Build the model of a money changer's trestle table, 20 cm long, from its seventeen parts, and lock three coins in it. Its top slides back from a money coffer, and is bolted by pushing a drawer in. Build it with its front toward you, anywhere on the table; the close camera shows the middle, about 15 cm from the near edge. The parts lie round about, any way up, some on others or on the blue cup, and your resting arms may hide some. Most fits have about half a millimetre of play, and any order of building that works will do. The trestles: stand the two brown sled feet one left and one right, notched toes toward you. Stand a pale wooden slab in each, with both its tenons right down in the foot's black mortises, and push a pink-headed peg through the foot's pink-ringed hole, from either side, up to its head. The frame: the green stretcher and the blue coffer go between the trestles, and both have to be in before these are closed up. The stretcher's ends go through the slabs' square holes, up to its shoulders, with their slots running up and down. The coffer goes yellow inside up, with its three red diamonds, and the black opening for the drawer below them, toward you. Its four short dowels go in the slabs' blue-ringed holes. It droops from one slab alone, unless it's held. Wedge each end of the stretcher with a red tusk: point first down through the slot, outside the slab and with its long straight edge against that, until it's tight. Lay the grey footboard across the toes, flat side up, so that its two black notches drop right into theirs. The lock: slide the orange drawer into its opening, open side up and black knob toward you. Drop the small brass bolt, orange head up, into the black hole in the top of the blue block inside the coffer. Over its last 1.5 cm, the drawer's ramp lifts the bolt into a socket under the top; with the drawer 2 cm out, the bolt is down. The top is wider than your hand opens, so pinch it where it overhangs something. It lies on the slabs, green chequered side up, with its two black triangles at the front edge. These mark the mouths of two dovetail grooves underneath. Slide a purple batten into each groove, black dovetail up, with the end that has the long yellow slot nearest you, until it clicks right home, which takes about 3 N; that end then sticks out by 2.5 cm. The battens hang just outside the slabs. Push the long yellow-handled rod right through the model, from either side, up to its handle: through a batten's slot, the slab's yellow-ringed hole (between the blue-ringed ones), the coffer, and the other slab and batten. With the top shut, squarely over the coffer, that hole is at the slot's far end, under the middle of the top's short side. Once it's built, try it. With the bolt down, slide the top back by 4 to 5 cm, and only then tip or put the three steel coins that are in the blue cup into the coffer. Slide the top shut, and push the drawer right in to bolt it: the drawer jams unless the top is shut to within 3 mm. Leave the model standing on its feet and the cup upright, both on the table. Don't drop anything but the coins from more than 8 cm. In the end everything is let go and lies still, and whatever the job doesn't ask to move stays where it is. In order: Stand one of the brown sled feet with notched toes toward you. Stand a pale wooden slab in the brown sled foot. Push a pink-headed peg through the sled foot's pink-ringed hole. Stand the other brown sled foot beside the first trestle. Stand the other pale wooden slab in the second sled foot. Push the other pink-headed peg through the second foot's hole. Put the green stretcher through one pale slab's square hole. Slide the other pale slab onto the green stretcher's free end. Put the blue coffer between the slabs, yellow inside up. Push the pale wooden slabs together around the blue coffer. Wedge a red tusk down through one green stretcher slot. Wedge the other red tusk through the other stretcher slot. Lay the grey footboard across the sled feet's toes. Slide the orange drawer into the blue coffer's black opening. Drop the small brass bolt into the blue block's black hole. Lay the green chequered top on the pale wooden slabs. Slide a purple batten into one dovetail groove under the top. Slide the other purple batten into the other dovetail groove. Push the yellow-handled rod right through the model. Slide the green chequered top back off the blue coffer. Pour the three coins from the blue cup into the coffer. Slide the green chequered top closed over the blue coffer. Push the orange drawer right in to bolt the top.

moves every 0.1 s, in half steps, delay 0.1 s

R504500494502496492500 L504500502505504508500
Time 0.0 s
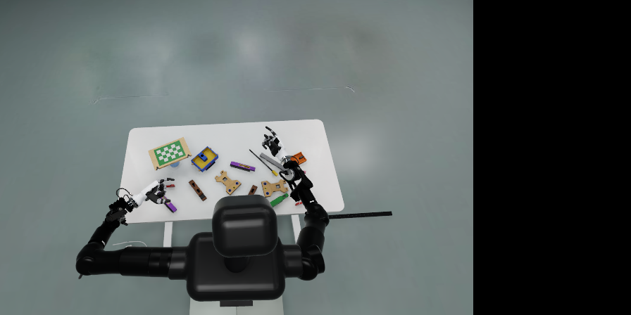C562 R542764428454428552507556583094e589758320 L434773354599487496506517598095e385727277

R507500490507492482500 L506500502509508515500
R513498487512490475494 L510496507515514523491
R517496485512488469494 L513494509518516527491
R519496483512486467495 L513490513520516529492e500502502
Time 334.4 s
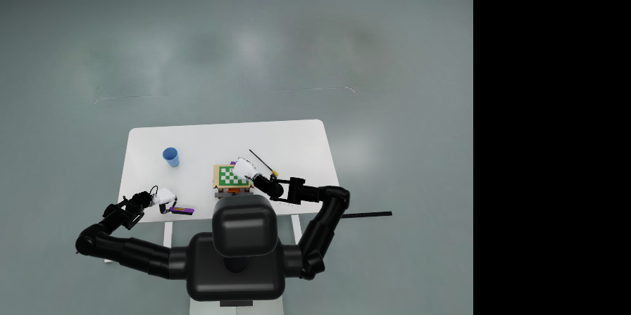C562 R507783380472595510423471557030e595722328 L427814343531585458552522582017e387718290

R454500503502496506500 L517490489492490496490
R454500503502496506500 L517490491492490496490
R437498508503494510500 L523490487486484493490
R423498507503492514500 L529488482484484493490
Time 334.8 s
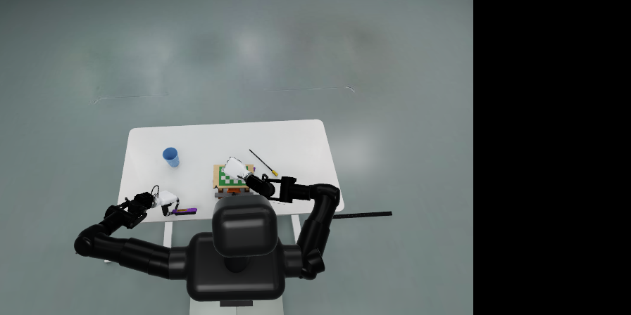C562 R496782381465593511423465554030e588726332 L432812340539580454545527585017e387717290

R454500503502496508500 L517492491492492496490
R458500501502498508500 L523490487488488493490
R445498507501496512500 L533486480481476491490
R458500503500496508500 L542484477477474489490
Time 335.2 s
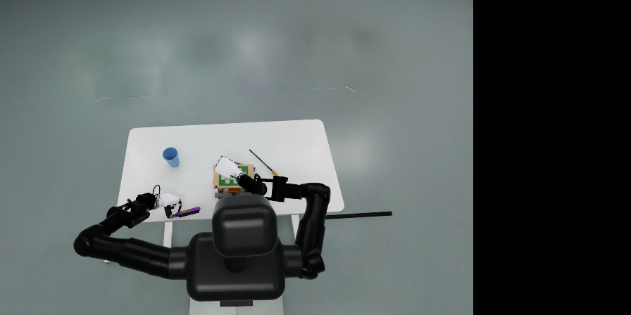C562 R485782382458590511424459551030e582729334 L437810336549572450536535586017e387717290

R486502501 L539486478477476489490
L541486481477476491490
L543486481477476489490
L543486485477476489490
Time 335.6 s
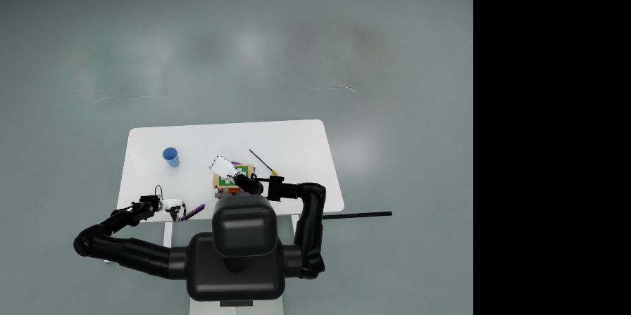C562 R483782382457590510424458550030e580731335 L446807331564558449523549584017e387717290

L541486486477474489490
Re502510498 L543486487477476489490
Re504510498 L543486489477476489490
L543486493477476489490
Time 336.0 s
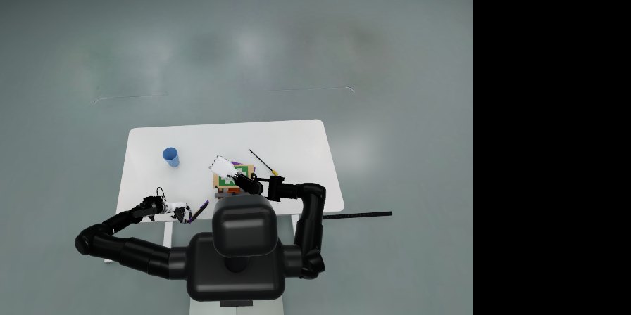C562 R483782382457590510424458551030e580731335 L454805328577543453512563577017e387718292

L542486497477476489490
L542486499477474491490
L542486499477474491490
L542486499479476489490
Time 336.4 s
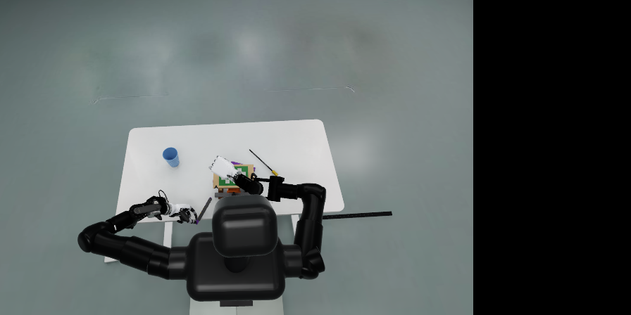C562 R483782382457590510424458551030e580732335 L462802327588529463503576565017e388720294

L542486501479476489490
L542488501477474489490
L542488503475474488490
L540488502475474488490
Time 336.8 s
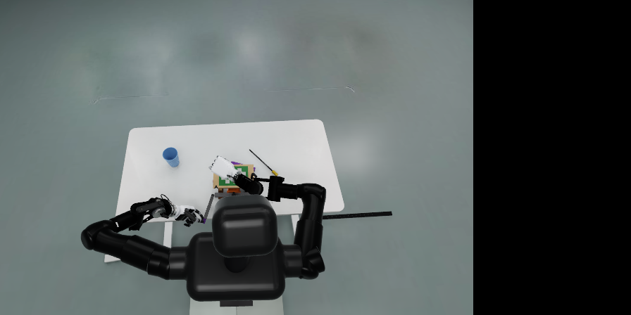C562 R483782382457590510424458551030e580732335 L471799328596515477498586551017e389723296

L538488502479478491490
L526494502486486493490
L522494501488488495490
L520494503488486495490e505494516
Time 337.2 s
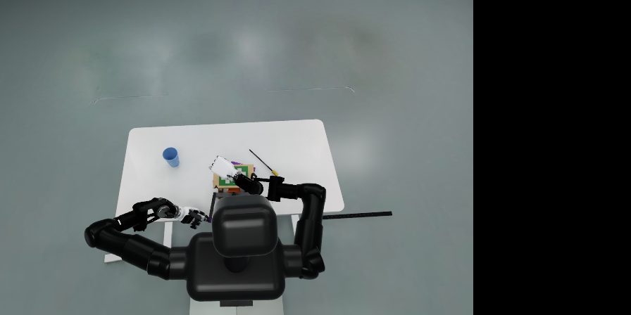C562 R483782382457590510424458551030e580732335 L476798328599508488497592539017e389724298

L520492503490488493490e507492516
L519488511494490496490
L512494507494494498490
L510496501494496498490
